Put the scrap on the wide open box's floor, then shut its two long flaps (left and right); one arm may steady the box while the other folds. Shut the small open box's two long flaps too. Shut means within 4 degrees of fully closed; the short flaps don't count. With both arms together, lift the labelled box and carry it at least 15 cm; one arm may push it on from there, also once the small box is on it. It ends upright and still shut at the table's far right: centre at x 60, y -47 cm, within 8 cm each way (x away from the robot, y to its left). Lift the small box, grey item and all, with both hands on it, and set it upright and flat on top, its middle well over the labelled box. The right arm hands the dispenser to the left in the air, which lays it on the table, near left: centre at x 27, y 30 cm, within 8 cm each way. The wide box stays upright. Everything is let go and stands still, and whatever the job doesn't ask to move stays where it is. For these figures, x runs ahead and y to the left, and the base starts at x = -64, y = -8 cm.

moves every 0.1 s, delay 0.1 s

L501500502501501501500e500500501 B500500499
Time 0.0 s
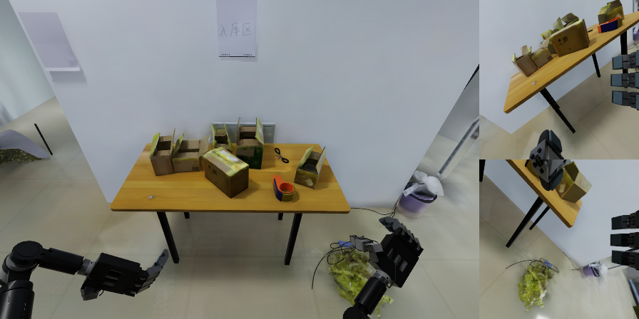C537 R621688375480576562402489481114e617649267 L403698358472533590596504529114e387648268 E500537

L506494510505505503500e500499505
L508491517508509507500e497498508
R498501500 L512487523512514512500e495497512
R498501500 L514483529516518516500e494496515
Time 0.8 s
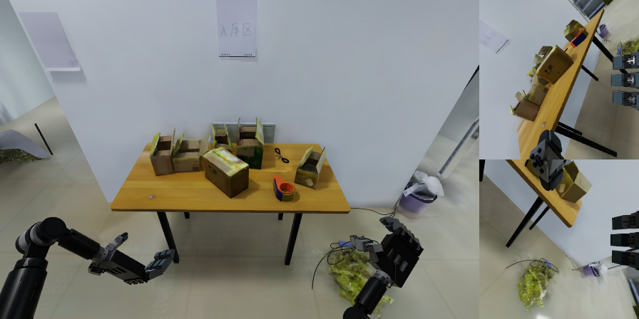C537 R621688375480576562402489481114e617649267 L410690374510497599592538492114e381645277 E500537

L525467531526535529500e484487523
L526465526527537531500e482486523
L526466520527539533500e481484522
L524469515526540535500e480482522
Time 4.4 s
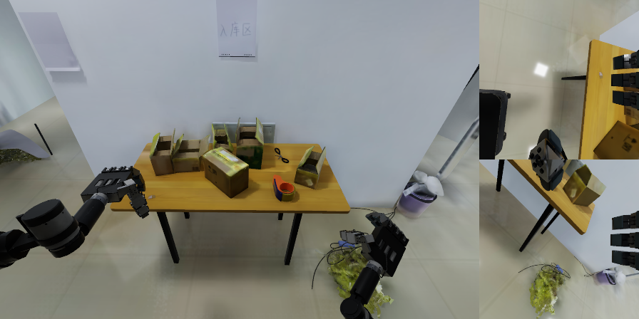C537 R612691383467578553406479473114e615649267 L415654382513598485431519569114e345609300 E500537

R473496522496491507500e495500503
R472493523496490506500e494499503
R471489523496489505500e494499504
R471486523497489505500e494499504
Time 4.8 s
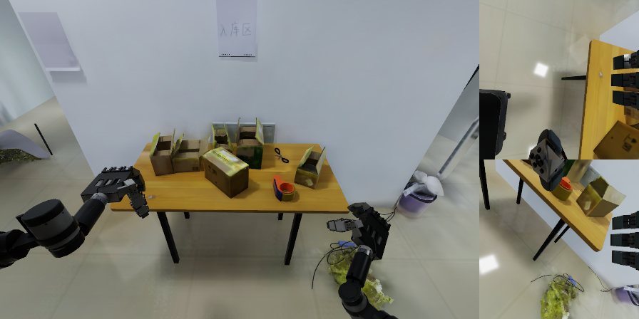C537 R601688393453578542413468462114e613649268 L415654382513598485431519569114e345609300 E500537

R471482523497488505500e493499505
R472478522498487503500e493499504
R474475520499487502500e494499505
R477472518499487501500e494499505
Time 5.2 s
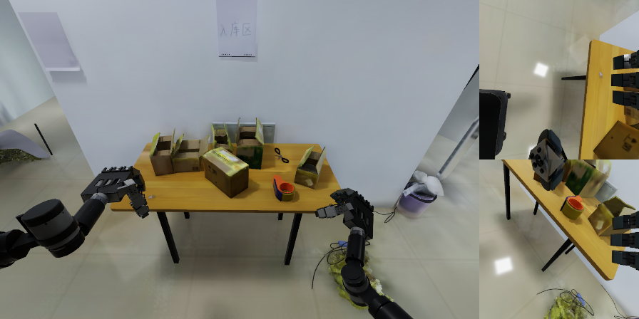C537 R589681402442576529423462449114e610648270 L415654382513598485431519569114e345609300 E500537

R481470515500487500500e494499505
R484469512500487498500e494498504
R488469510500487496500e494498505
R492470507501487496500e495498505
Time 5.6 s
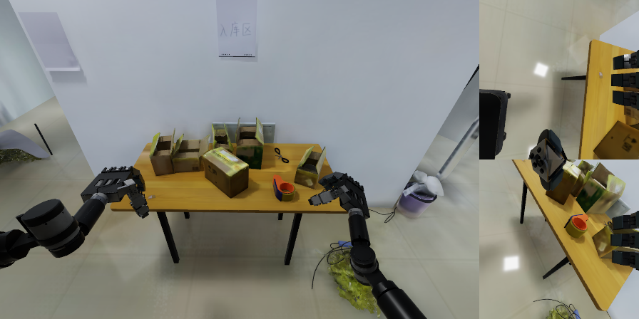C537 R581668408439578517434462435114e608647272 L415654382513598485431519569114e345609300 E500537

R497472504501488494500e495498505
R501474501501488492500e495498505
R504475498501489492500e496498505
R509481495500490490500e495498505
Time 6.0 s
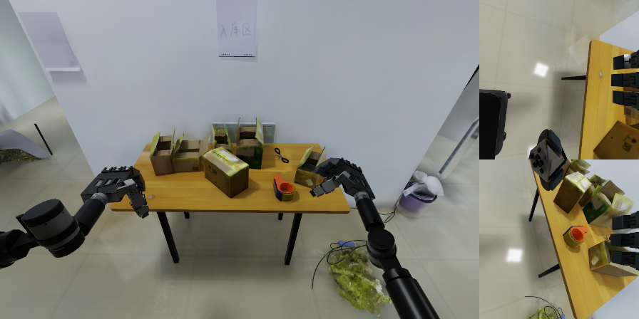C537 R580656409445583508443469423114e606647274 L415654382513598485431519569114e345609300 E500537

R512485492500490490500e496498505
R514487490500491491500e497498505
R516490488499492491500e497498504
R519494487498493489500e497498505
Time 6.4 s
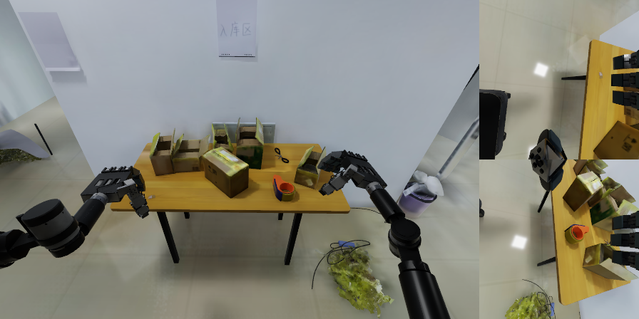C537 R586649406457590501451477416114e605646275 L415654382513598485431519569114e345609300 E500537

R520497485498493489500e498498504
R520500483498494490500e498499504
R520502482497495491500e498499503
R520504482496495491500e498499504
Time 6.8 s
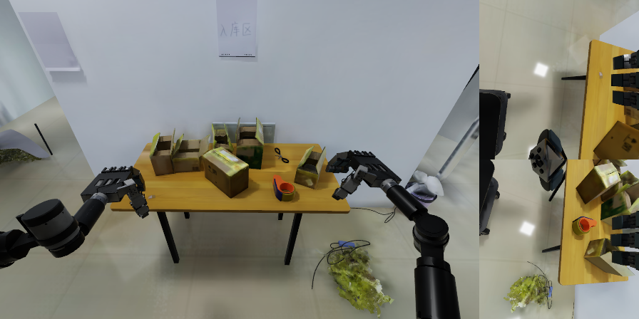C537 R594648399472596495456482412114e604645277 L415654382513598485431519569114e345609300 E500537

R520505482496495491500e499499504
R519505481497496492500e499499503
R518506482497497493500e499499501
R515506483496497495500e499499502
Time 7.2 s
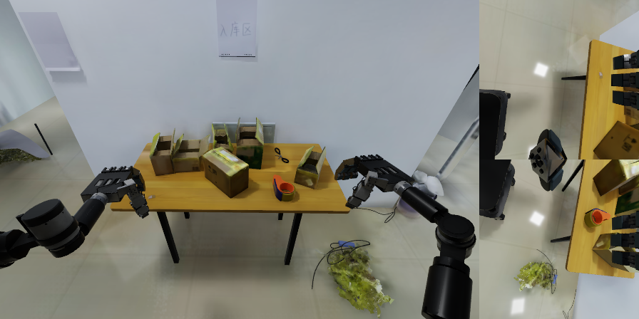C537 R603650392485598488459483410114e603644278 L415654382513598486431519569114e345609300 E500537

R513506485496498495500e499499502
R511505487497498496500e499500501
R508504490498498497500e499500501
R506503493499499498500e499500501
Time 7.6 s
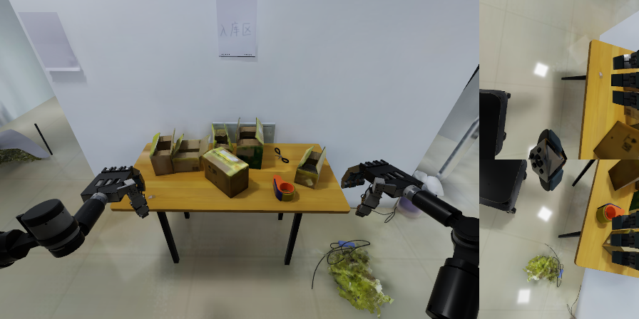C537 R608652385492598483461481410114e603644279 L415654382513598486431519569114e345609300 E500537

R503502496e500500500
R501501498e500500500
hold
hold
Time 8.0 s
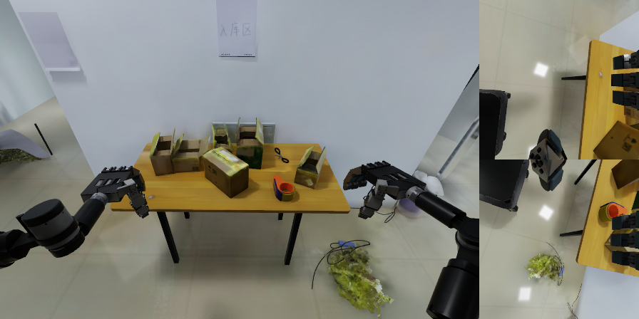C537 R610653384493598483461481410114e603644279 L415654382513598486431519569114e345609300 E500537

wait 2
B505500499
B510499500
B515499500
B518498499
B519498500
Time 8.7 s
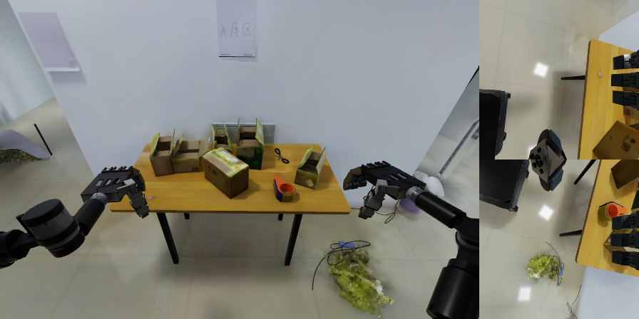C537 R610653385493598483461481410114e603644280 L415654383513598486431519569114e345609301 E500537

B519498500
B519498499
B519498499
B520497500
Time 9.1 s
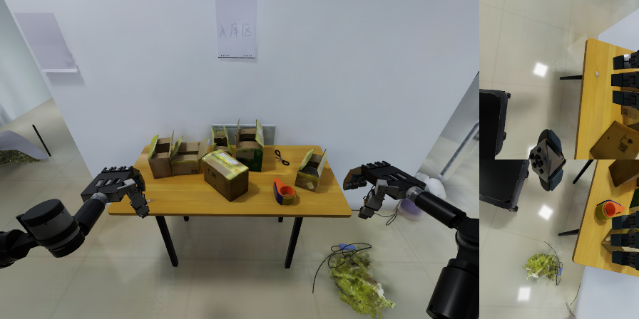C538 R608652383493598483460481410114e599643279 L413653384513598485431519570114e342608302 E500537

B520497500
B520497499
B519497500
B519498500
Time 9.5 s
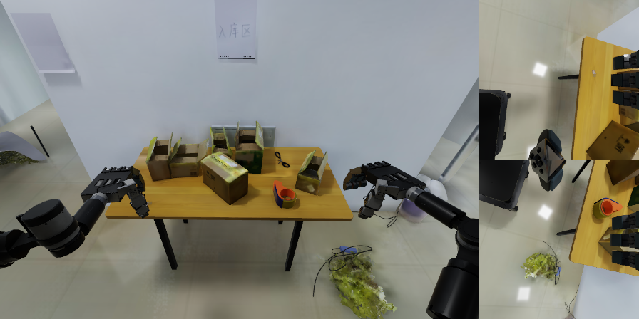C537 R606653389493598483461481410114e598644284 L411654389513598485431519570114e341609307 E500537

B519498499
B519498499
B519498500
B519497500
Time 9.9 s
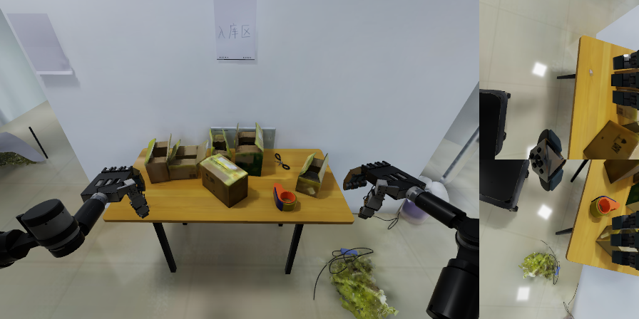C538 R607653384493598483460481410114e599644279 L412654383513598485431519570114e342609302 E500537

B519497499
B519497499
B520497500
B520498500
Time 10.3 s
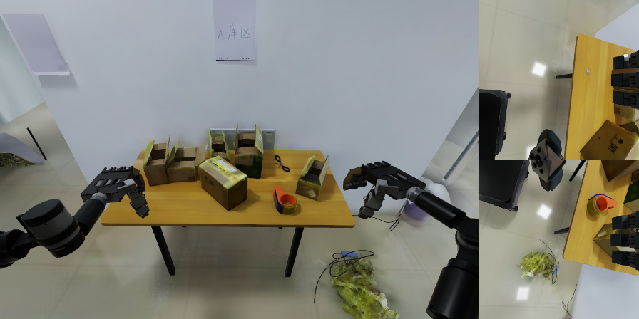C537 R606650383493598483461481410114e599641278 L411651383513598485431519570114e341606301 E500537

B520498499
B519498499
B519498500
B519497500
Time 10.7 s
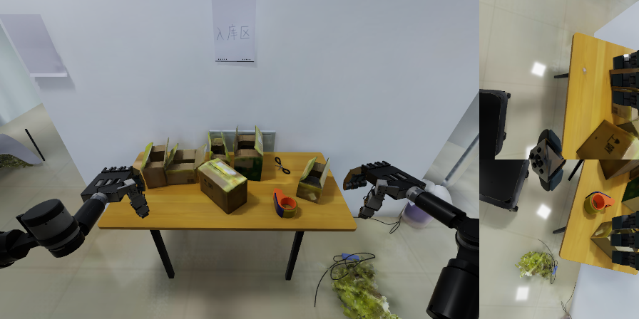C537 R609655380493598483461481410114e601646275 L414656379513598485431519570114e344611297 E500537

B519497499
B519497499
B519497500
B519498500
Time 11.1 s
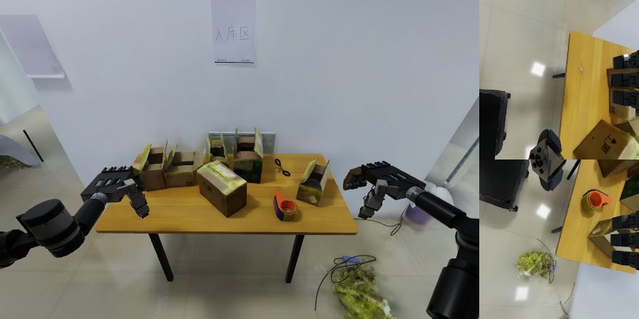C537 R607653383493598483461481410114e599644278 L412654382513598485431519570114e342609300 E500537

B519498500
B520498500
B520498499
B520497499
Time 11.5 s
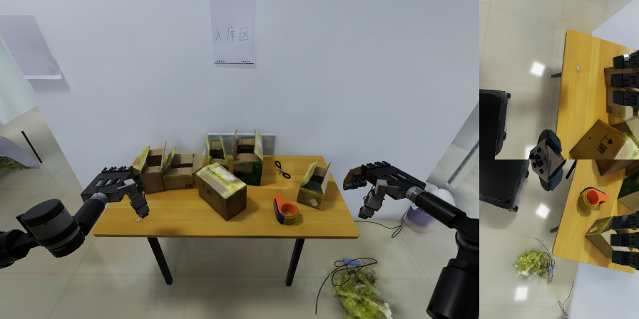C537 R611645384493598483461481410114e603637279 L416646383513598485431519569114e346602301 E500537

B519497499
B519497500
B519497500
B519498499
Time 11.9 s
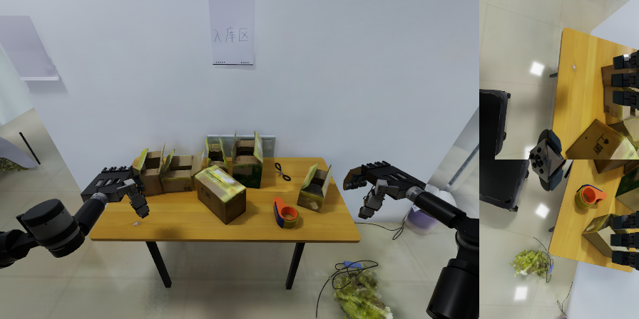C537 R607651383493598483460481410114e599642278 L412652383513598485431519570114e342607302 E500537

B519498500
B519498500
B519498499
B519497500
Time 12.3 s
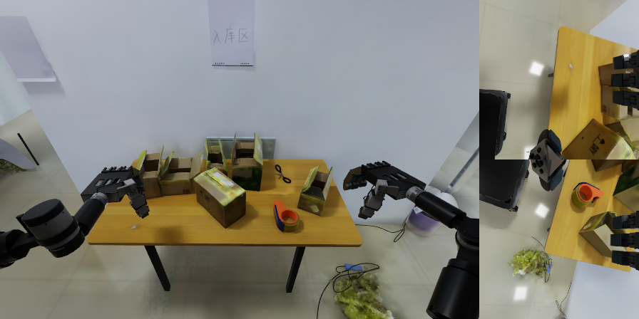C538 R606652379493598483461481410114e598643274 L411653378513598485431519570114e341608297 E500537

B520497500
B520497500
B520497500
B519498499
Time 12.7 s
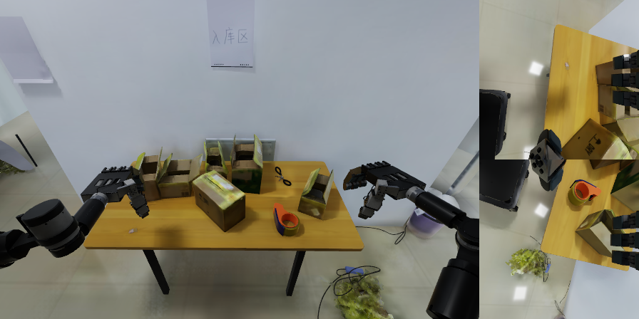C537 R604649383493598483460481410114e596640278 L409650383513598485431519570114e339605302 E500537

B519498499
B519498499
B519498500
B519497500
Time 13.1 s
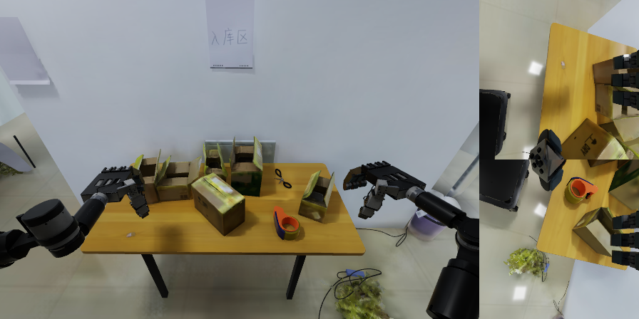C538 R603656378493598483461481410114e595647273 L408656377513598485431519570114e338612295 E500537

B519497499
B519497499
B519497500
B520498500
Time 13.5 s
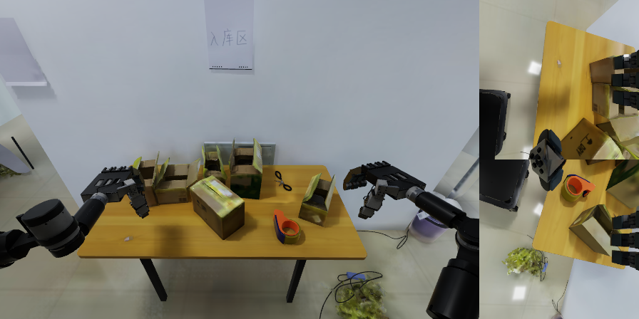C537 R609650384493598483461481410114e603641279 L415651381513598486430519569114e345606299 E500537

B520498500
B520498500
B519498500
B519497499
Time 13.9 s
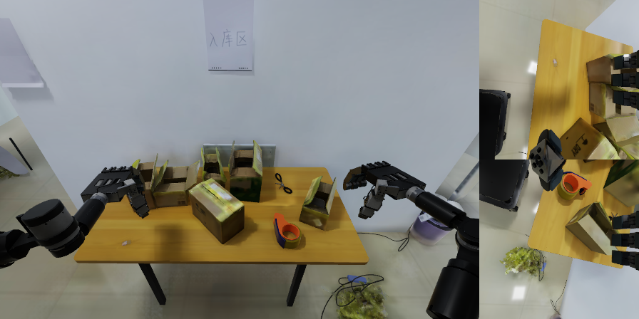C537 R610651384493598483461481410114e602643279 L415652384513598485431519570114e345608302 E500537

B519497499
B519497500
B519497499
B519498499
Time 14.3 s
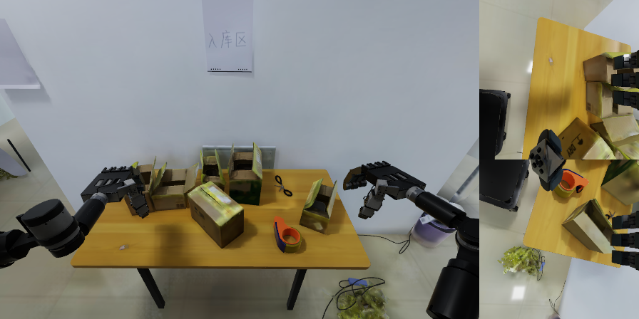C538 R605652382493598483460481410114e597643277 L410653382513598485431519570114e340608300 E500537

B519498500
B519498500
B520498499
B520497499
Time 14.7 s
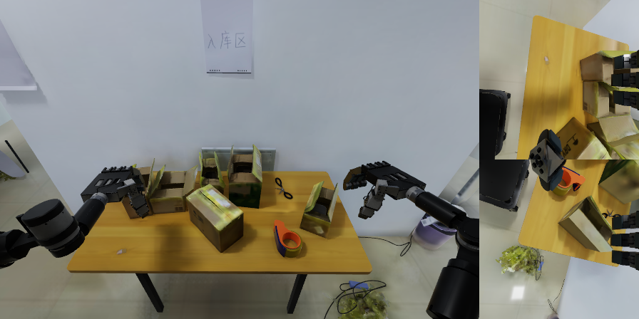C538 R609655381493598483461481410114e602646276 L414656380513598485431519569114e344611298 E500537

B520497500
B519497500
B519497500
B519498499
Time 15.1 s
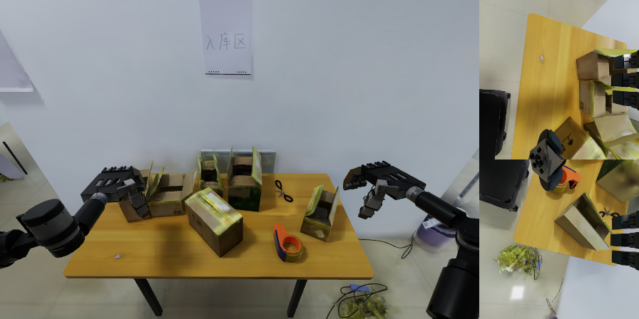C537 R607652384493598483460481410114e599643279 L412653385513598485431519570114e342608304 E500537

B519498499
B519498500
B519498500
B519497500
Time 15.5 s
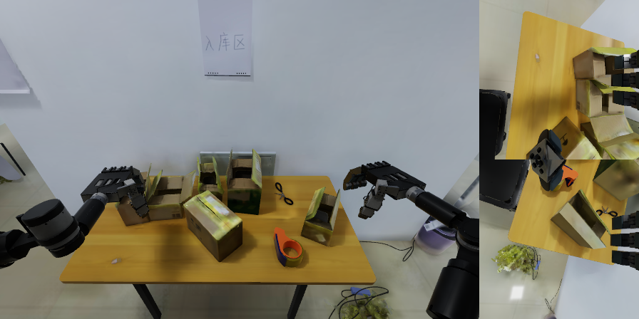C537 R607652384493598483460481410114e599643279 L412652384513598485431519570114e342608303 E500537

B519497500
B519497499
B520497499
B520498499
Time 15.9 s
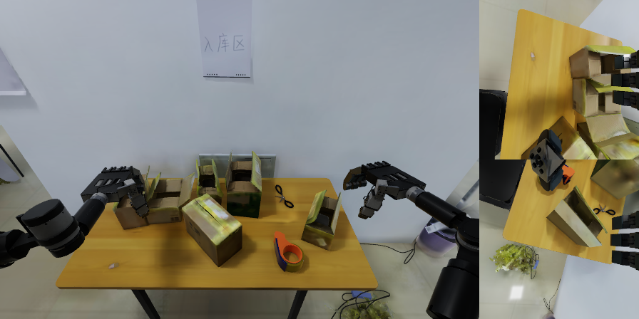C537 R608651385493598483461481410114e600643280 L413652384513598485431519570114e343608303 E500537

B520498500
B519498500
B519498500
B519497499
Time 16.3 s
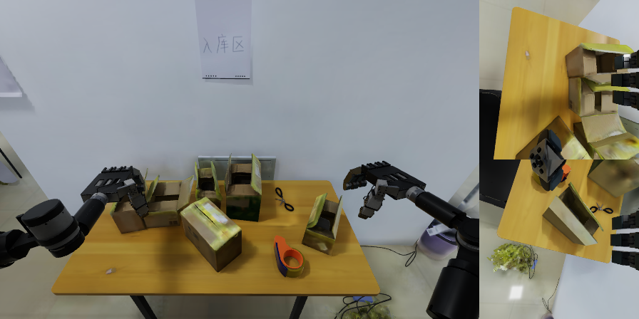C537 R605652385493598483461481410114e598643281 L410653385513598485431519570114e340608303 E500537

B519497499
B519497500
B519497500
B519498500
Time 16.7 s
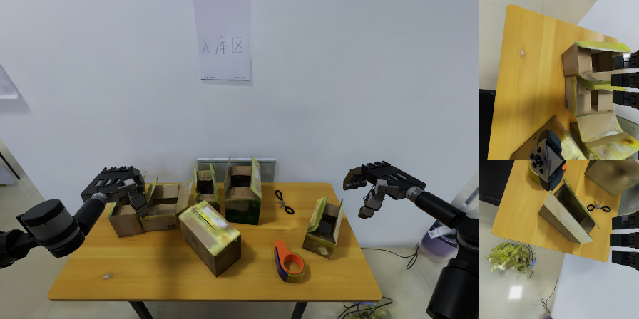C537 R605651383493598483459481411114e595642278 L410652386512598485432519571114e339607306 E500537

B519498499
B520498499
B520498500
B520497500
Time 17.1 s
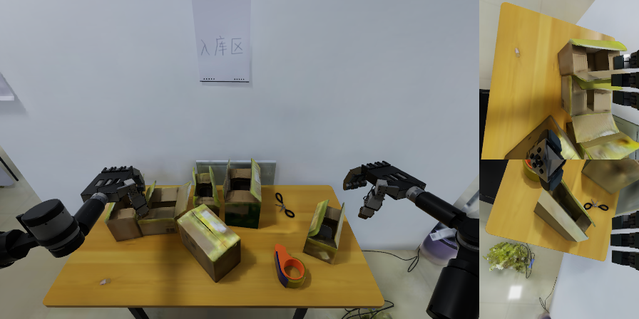C538 R607652384493598483460481410114e599644279 L412653384513598485431519570114e341609303 E500537

B519497499
B519497499
B519497500
B519498500
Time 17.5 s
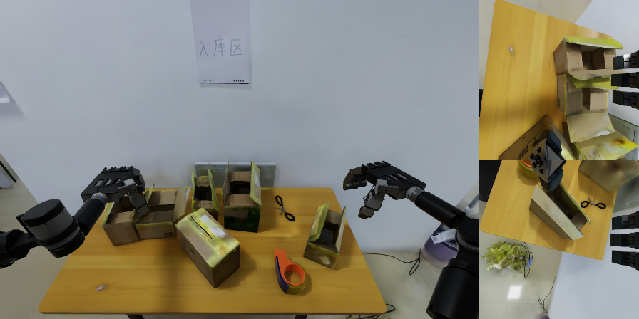C538 R606650381493598483460481410114e598641276 L412651381513598485431519570114e341606300 E500537

B519498500
B519498500
B519498499
B519497499
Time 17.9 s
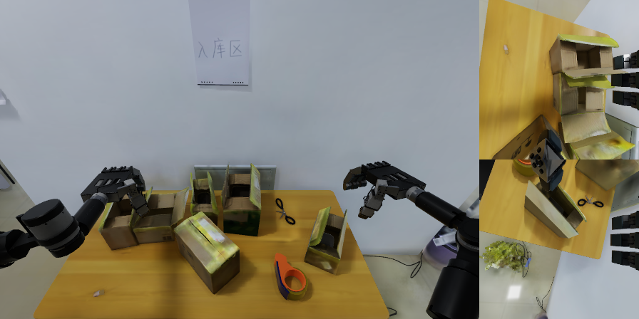C538 R605651384493598483461481410114e598642279 L410652382513598486430519569114e340607299 E500537

B520497500
B520497500
B520497499
B519498499
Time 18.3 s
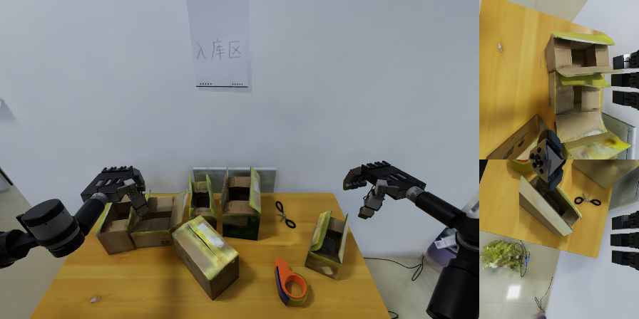C537 R608650384493598483460481410114e600641279 L413651384513598485431519570114e342606302 E500537

B514498500
B509499500
hold
hold
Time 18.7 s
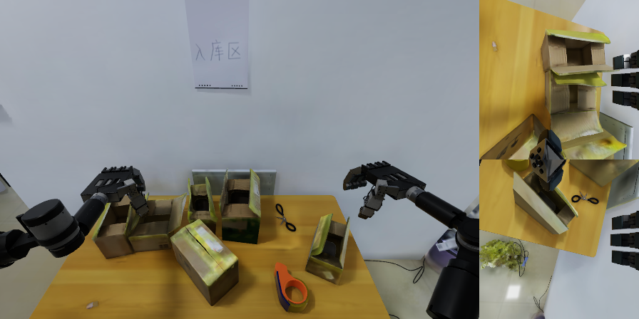C537 R606649383493598483460481410114e598641278 L412650383513598485431519570114e341606301 E500538

hold
hold
E500585
E500585
E500542
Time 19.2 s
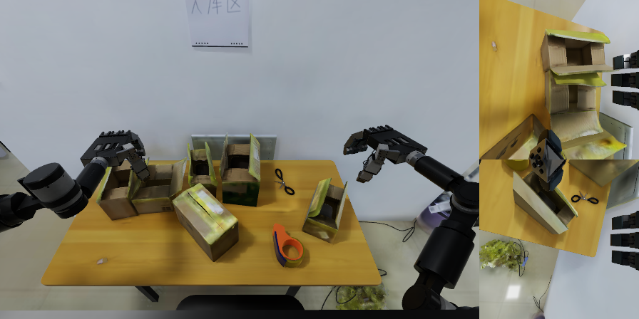C545 R605645385493598483460481410114e596637280 L410646386513598485432519570114e339602305 E500547

E500507
hold
hold
L505505507501497496500e508507502
L517517522503490488500e526524505
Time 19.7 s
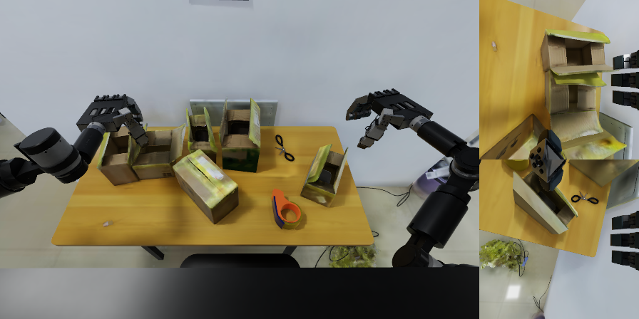C554 R606646382493598483460481410114e598637277 L413647382514598486431520570114e343603301 E500554

L527525529505486484500e541534506
L525521520505489488500e536527504
L512509508502496495500e517512502
L503501502
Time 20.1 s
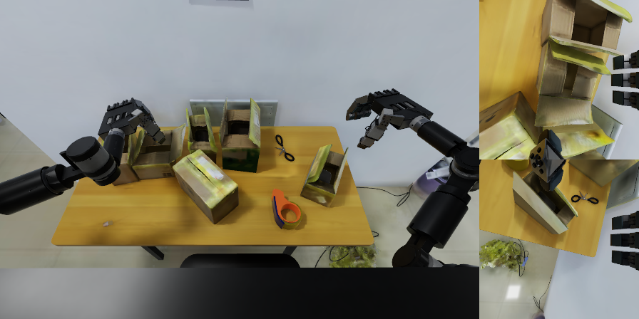C554 R607646381493598483460481410114e598637276 L421655390533594495426529561114e354613302 E500554

hold
hold
hold
L499506500
L499512499
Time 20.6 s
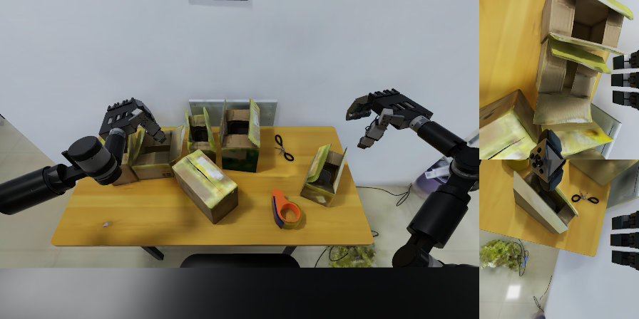C554 R606646381493598483460481410114e598637277 L421654391534594495426530560114e355613302 E500554

L499513499
L499514499
L499514499
L498513499
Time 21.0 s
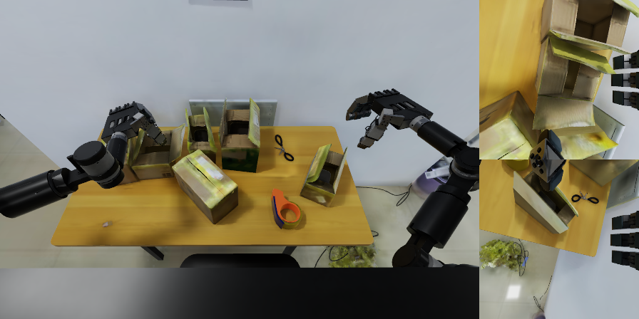C554 R606646381493598483460481410114e598637277 L421659391534594496426530560114e355614301 E500554

L493506498
L488500497
L491499498
L491498498
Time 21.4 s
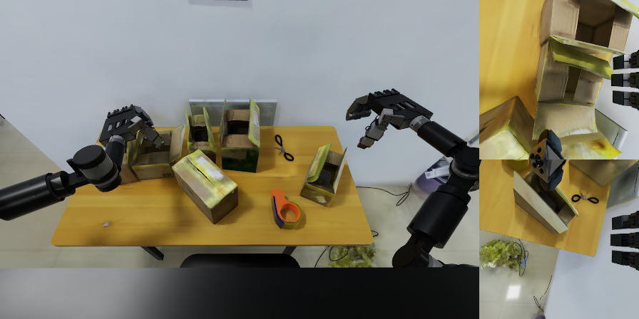C554 R606646381493598483460481410114e598637277 L418662391533594496426528561114e353614300 E500554

L488496498
L488495498
L488497497
L486499497
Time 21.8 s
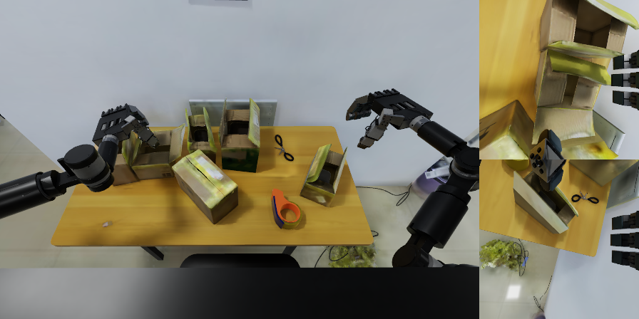C554 R606646381493598483460481410114e598637277 L413660390533594496426529561114e349611299 E500554

L487500498
L489502498
L490504497
L490505498
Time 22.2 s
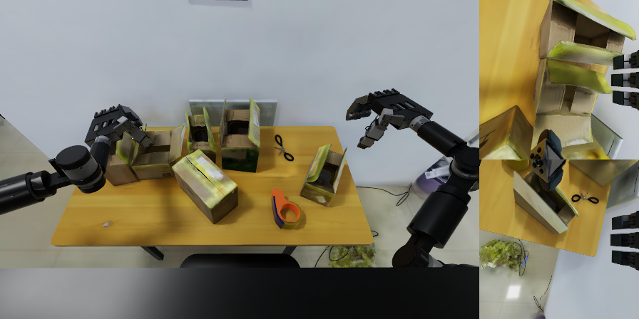C554 R606646381493598483460481410114e598637277 L408660389533594496425529560114e345608298 E500554

L491504498
L495502499
L501496500
L505490501
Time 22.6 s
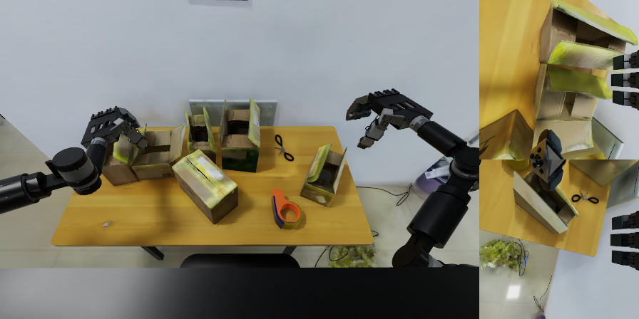C554 R606646381493598483460481410114e598637277 L406661388533594496426529560114e343607297 E500554

L505490501
L503489501
L502487500
L501487500
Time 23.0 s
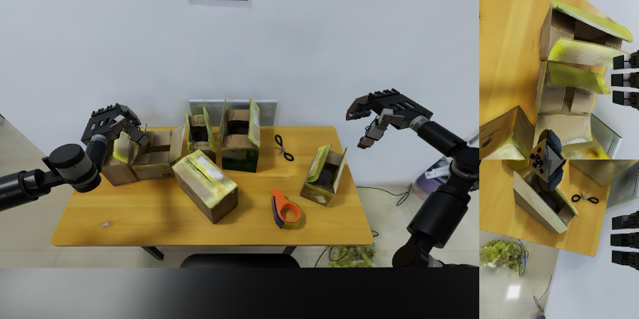C554 R606646381493598483460481410114e598637277 L408657388533594495426529561114e343606298 E500554

L500493501
hold
hold
hold
